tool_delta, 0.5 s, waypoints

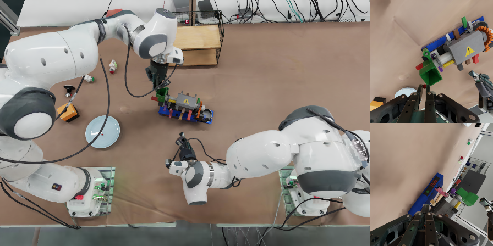R -32 969 278, -21 40 89, -52 -82 24, 0. L -148 823 460, -24 94 -26, 76 2 -64, 8. Camera 1055, -2 94 33, 100 2 0

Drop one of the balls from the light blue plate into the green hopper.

R500500500500500500499 L509516506499499502492
